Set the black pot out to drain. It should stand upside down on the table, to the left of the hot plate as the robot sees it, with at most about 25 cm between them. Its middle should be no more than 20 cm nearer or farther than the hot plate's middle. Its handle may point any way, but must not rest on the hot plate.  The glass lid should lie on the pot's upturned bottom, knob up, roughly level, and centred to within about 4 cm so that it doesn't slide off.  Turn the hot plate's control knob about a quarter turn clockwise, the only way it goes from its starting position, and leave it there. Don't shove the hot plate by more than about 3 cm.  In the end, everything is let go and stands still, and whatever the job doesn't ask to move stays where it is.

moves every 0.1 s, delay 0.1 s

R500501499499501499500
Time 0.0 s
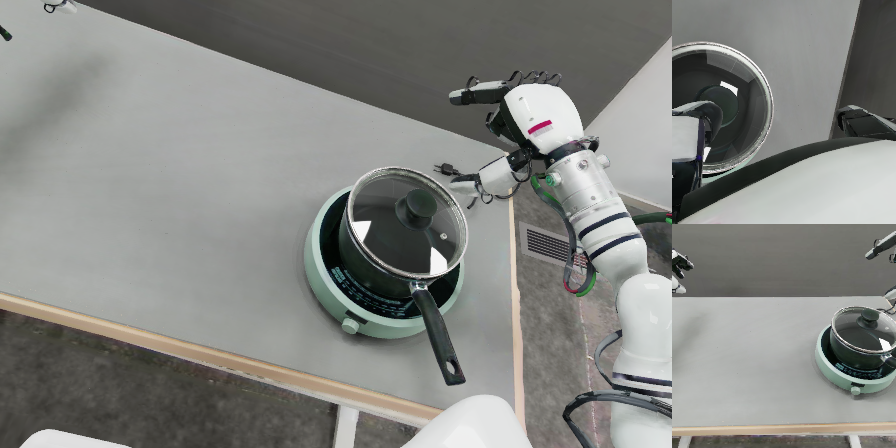C553 R581621375453580538486451586095e616622262

R500503499498502498500
R499506497495505496500
R498508495493507495500
R495512493492508491500
R493517492489508490500
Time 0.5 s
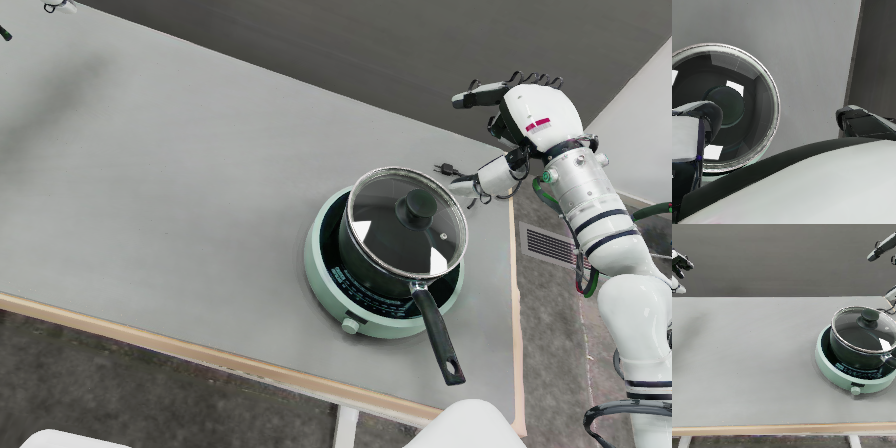C553 R582623374458584536494458591095e620614260

R494517491488510489494
R495511492489511489494
R494509492490510491494
R496510493490510490500
R497512493489511490500
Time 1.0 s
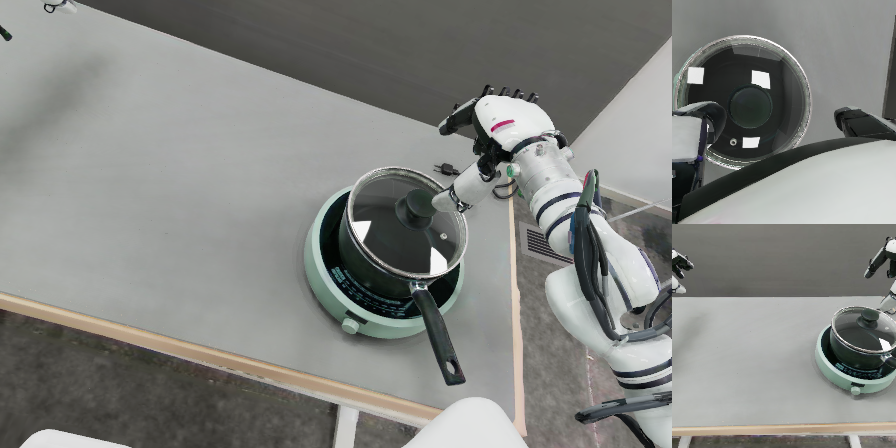C553 R580631371476594524508477597090e621604268

R498512492488510489500
R500507495493505491500
R500507496494504492495
R500508496493507494495
R500509495492506493500
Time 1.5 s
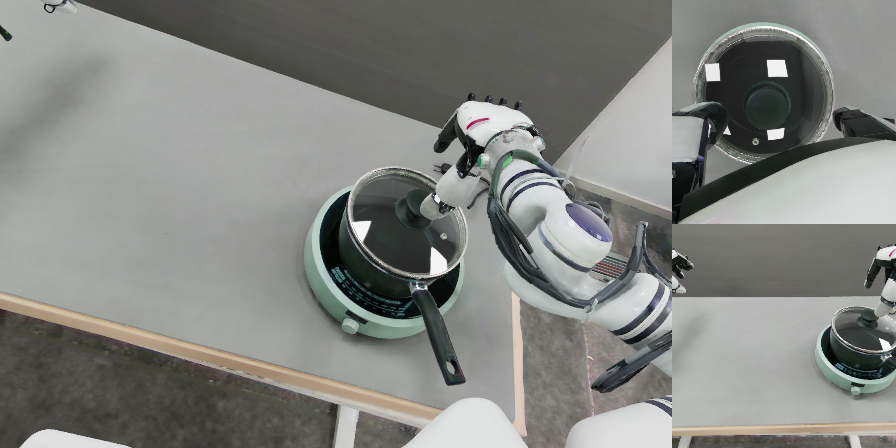C553 R578635368488599512521490597087e618582280

R501504498496503494500
R500504498496504496500
R500506497495505496500
R500505498495505495500
R500503499496504496500
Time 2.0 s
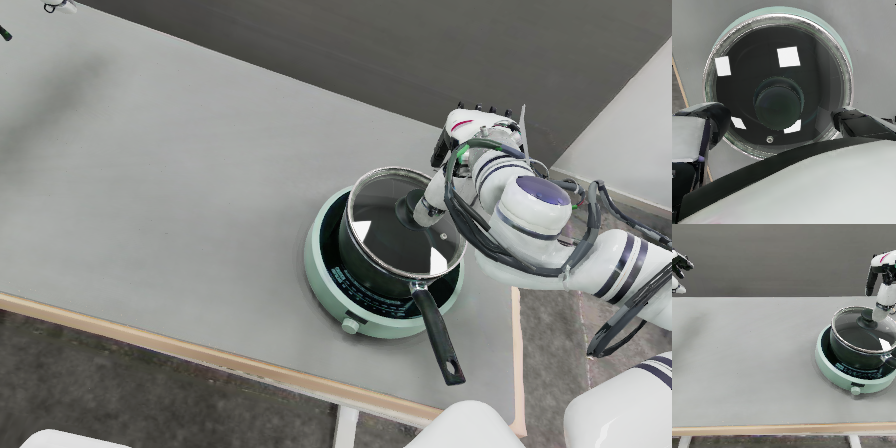C553 R578638366496600503529498596085e611570289

R500503499497503497500
hold
hold
hold
hold
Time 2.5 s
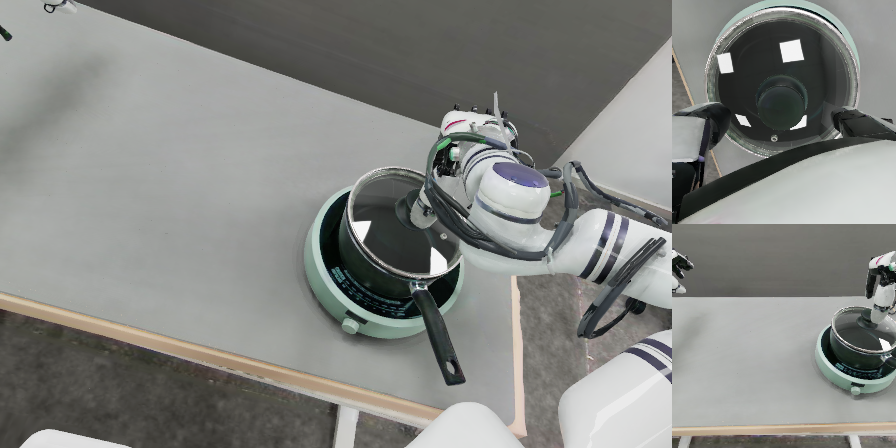C553 R578639366500600500532500595085e607567293

R500503500
R500506500
R500511500500499499495
R500514499500499499495
R501515497
R501513498499500500494
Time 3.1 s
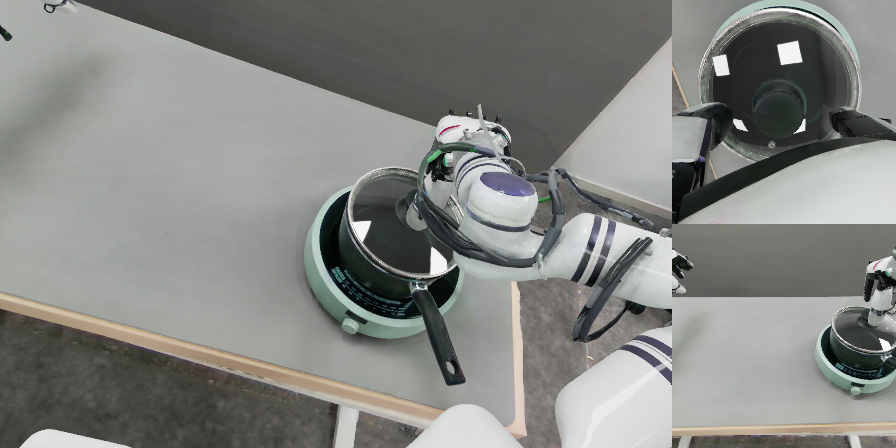C553 R578643366500600501532499595081e607568294

R501510498499500500495
R501509499
R500509499
R500507499
R500505499
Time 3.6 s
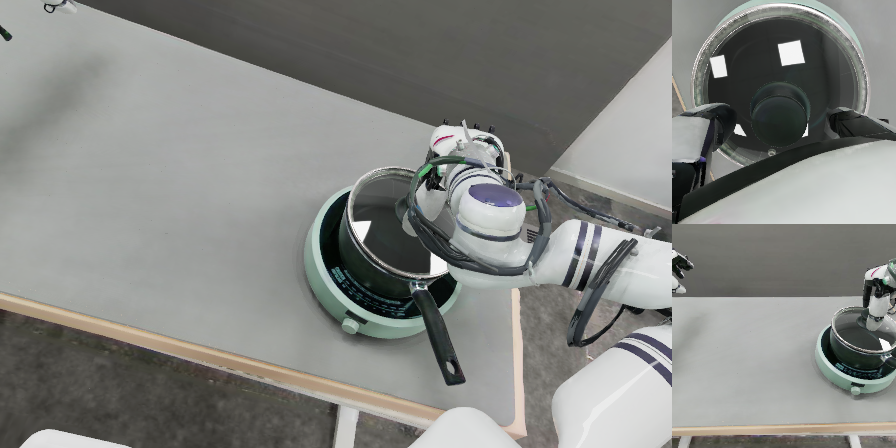C553 R578647366500600500532500595077e607570296

R500504500
R501503500500500500460
R501502499500500500460
R501500500500500500460
R500500500500500500460
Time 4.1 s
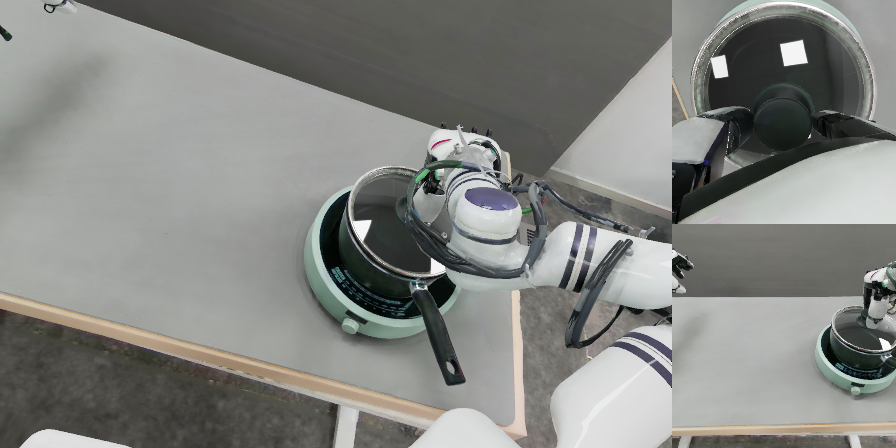C553 R578649366499600500532500595048e607571296

R500500500500500500460
R501500500500500500460
R501500500500500500460
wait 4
R500497500
R500493500
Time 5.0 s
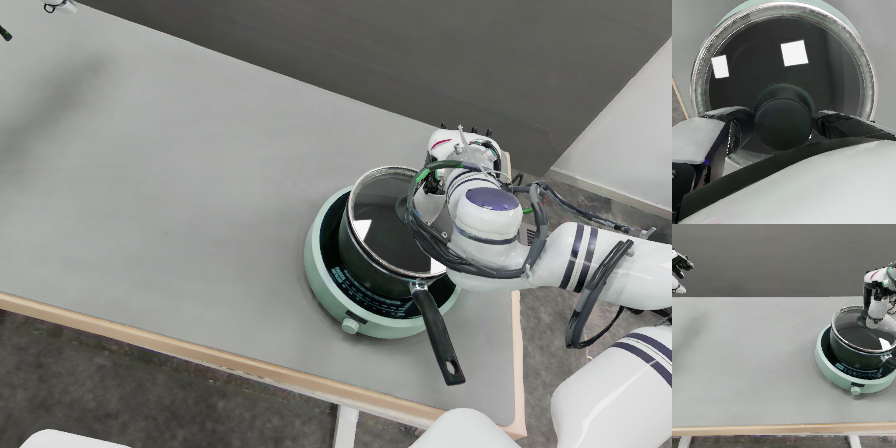C553 R578649366499600500532500595047e607571296

R497484500
R494477501501501500490
R482475499502502500490
R472477497503504499490
R465485494502503498490
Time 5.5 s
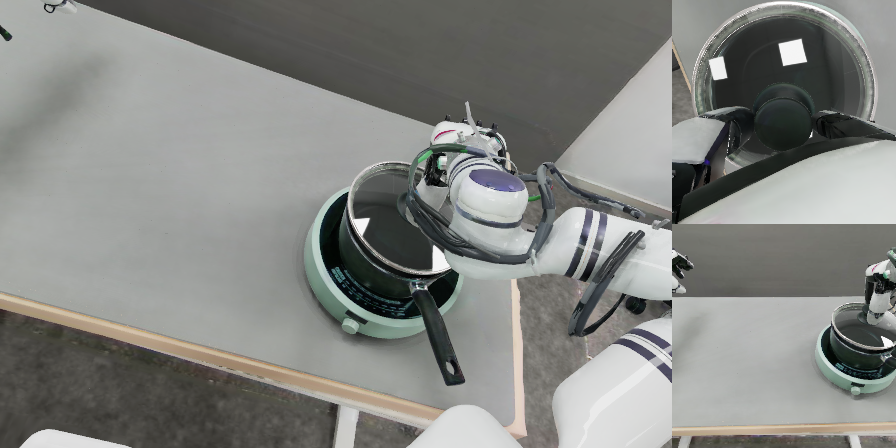C553 R574642363498600498536502593047e603566297

R464492492501503498490
R464497490500503498490
R464497491501503498490
R463497492502503498490
R463498491501504498490
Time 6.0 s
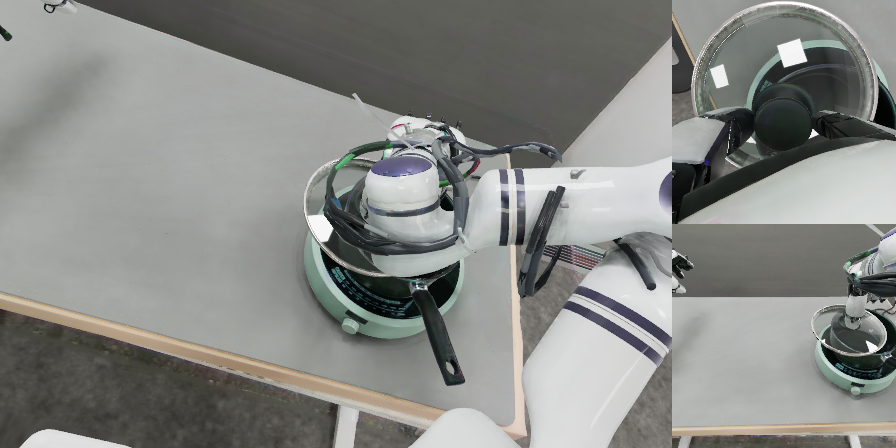C553 R559640358498600499543502590047e585557307

R475498495
R474498496501502499490
R470499492501505499490
R462500490501504499490
R475498495
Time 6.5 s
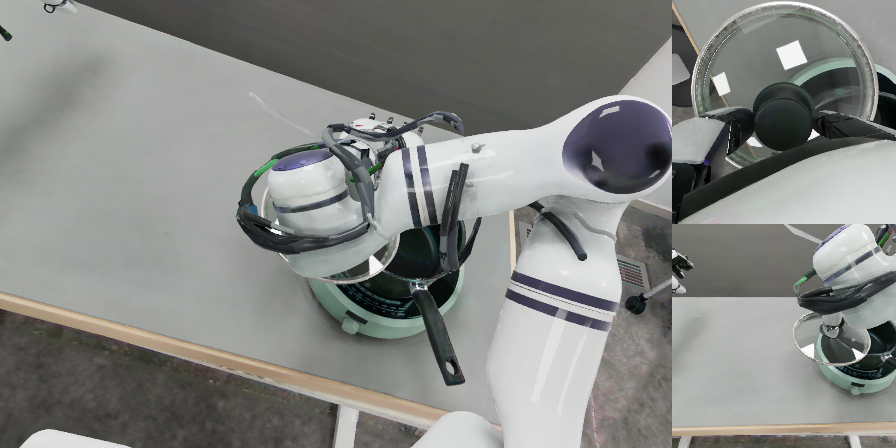C553 R544640354499600499551501586047e565555312

R477505495501503499490
R473511493501506499490
R469513491500505500490
R474519493500505500490
R480526494500507499490
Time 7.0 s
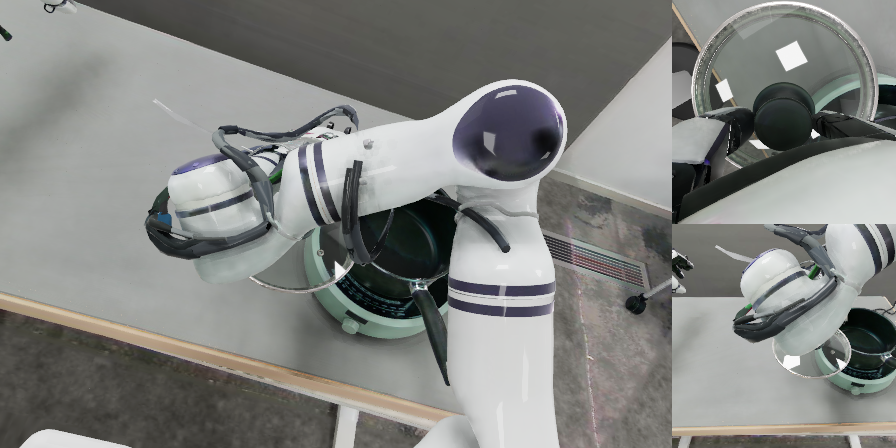C553 R530644350499600500558501581047e546560313

R481530494500507499490
R485532495500506499490
R489534496500506499490
R491537496500506499490
R494524497500504499490
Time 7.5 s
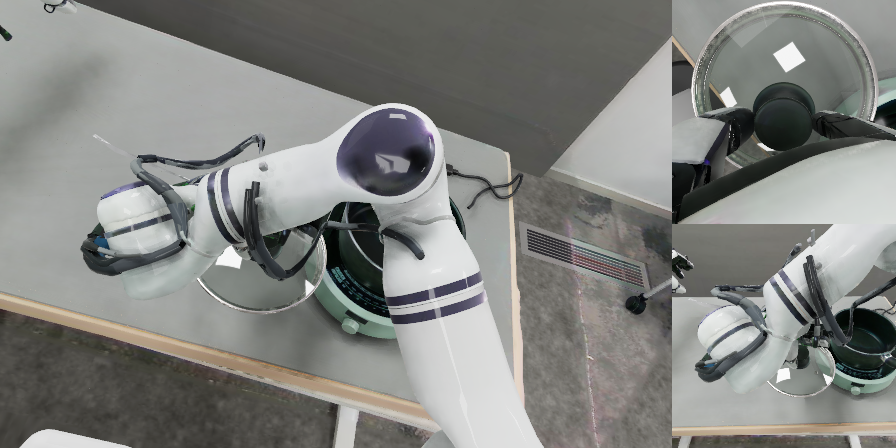C553 R522659347499600500568500574047e532572315

R495524498500503500490
R495529499500504500490
R495534497500505499490
R496523498500503500490
R497518499500502500490
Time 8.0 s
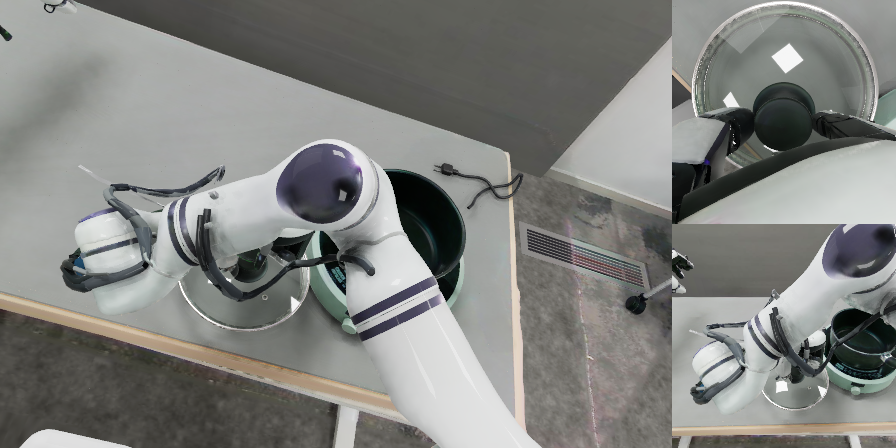C553 R520672346500600500573500569047e525583315

R498517501
R498518500500501500490
R498514499500501500490
R499511500
R499509501501501500490
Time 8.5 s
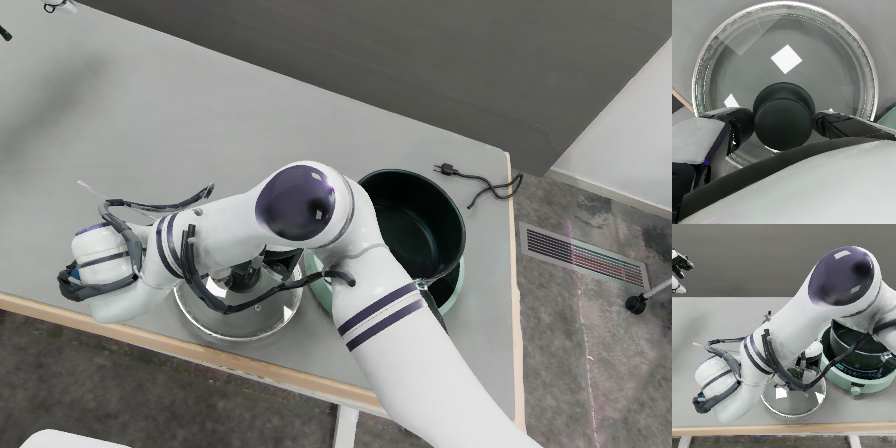C553 R519681346500600499575501566047e523591315

R499508500e501513501
R499507500e502513502
R500507498
R501506499
R500504501
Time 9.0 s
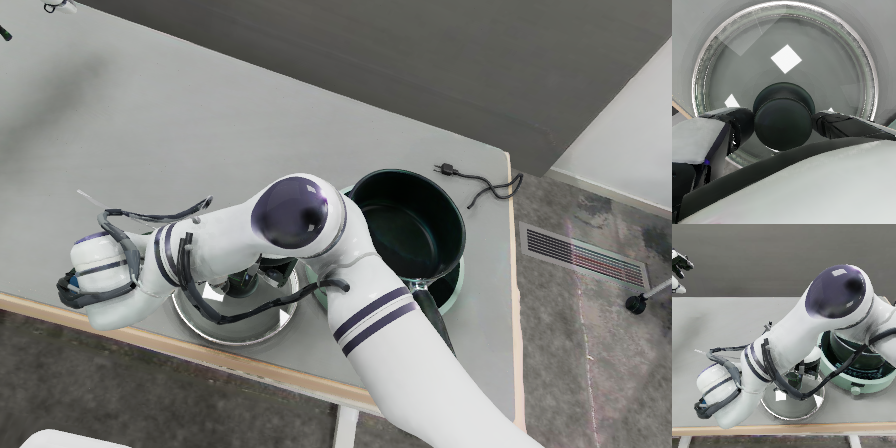C553 R519685346499600500575501566047e523595315

hold
hold
hold
hold
R499500500500500500532
R500500500500500500532
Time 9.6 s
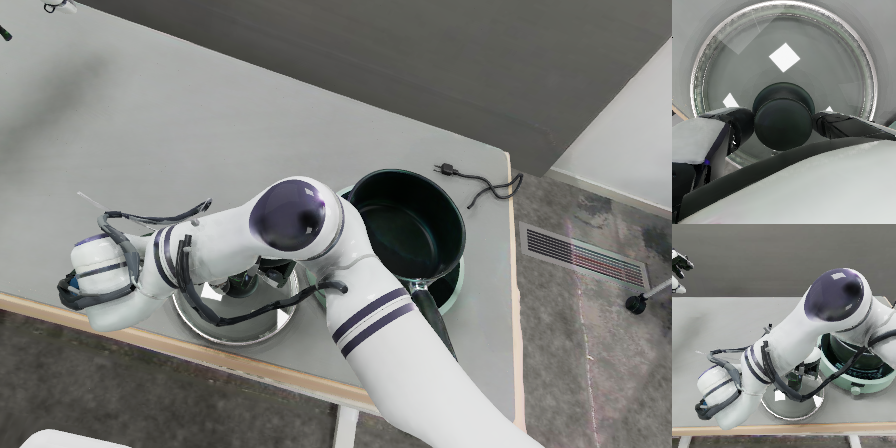C553 R519686346500600500575500566047e523596315

R500500500500500500527
R500500500500500500515
R500500500500500500509
R500500500500500500506
R500496499500500500505
